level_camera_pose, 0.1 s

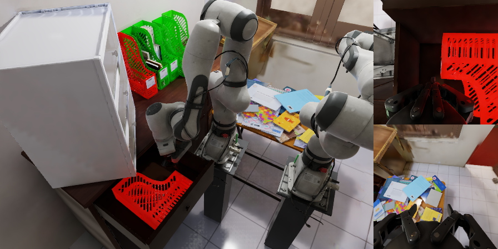R 747 663 962, 20 89 42, 88 3 -48, 89. L -92 962 695, 18 98 -7, -57 5 -82, 0. Camera 1047, -3 70 71, 100 4 0
R687666491520589542588503452089 L477740424518598493443505418000

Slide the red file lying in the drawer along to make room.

L482741421512599497441505419000
